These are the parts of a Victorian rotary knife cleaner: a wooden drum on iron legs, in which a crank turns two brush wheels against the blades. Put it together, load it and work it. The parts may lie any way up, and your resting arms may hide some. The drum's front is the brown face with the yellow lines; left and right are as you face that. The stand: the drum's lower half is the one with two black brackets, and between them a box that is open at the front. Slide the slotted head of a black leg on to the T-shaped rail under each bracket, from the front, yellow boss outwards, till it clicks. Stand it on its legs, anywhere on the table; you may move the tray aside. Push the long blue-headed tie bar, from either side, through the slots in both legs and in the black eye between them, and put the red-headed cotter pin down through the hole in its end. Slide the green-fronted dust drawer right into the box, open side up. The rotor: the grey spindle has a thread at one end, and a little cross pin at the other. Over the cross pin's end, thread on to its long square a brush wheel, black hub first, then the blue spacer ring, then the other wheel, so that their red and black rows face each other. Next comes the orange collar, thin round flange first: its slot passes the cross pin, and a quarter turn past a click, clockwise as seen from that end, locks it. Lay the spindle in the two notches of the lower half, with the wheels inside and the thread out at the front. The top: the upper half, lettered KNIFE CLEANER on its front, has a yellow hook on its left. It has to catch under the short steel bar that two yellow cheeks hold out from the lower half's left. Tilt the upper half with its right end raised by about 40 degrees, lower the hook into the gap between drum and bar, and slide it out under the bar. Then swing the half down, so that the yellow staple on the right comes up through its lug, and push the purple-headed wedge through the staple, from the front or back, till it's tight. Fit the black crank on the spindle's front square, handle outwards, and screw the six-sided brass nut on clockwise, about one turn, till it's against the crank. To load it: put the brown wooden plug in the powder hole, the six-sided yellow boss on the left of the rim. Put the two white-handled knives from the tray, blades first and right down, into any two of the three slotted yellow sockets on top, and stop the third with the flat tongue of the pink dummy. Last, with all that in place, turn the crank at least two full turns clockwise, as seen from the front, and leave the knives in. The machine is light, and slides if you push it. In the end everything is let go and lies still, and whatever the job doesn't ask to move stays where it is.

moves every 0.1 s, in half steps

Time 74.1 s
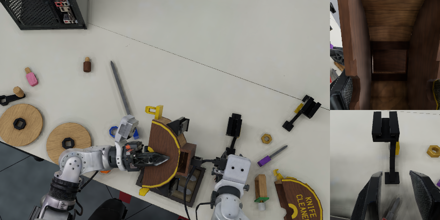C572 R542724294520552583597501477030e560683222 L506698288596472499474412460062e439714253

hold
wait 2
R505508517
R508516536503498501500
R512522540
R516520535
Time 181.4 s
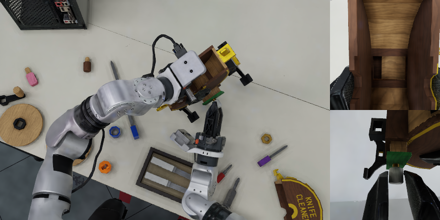C572 R530697318517467593459412476016e542698242 L522688328568559544551506414062e455674291

R493496503497504499490 L501496502
R490496508495500498490 L501496502
R489496511495494498490
R487500512497490499490
R486502512501488502490
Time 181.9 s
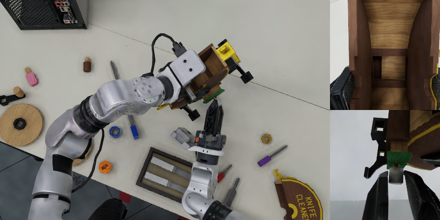C572 R530696319517468593457413478016e542697244 L522687329568558546552506415062e455674291

R484502513501494504490
R484502513 L502502495
R486502508 L502502495
R491500506 L506500493
R491500506 L506500493
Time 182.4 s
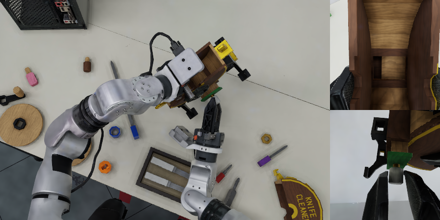C572 R529697320517467593457413477016e541697244 L520688330566558547554507416062e455673291

R491500506 L507500491
R491500506 L505500491
R491500504 L507500491
R491500504 L507500491
R491500504 L507500491
R494500500501500502490 L507500491
R498502494 L507500491
R501502491 L507500491
R501502487501500504490 L506500493
R500500485 L504500494
R495498493500500500490
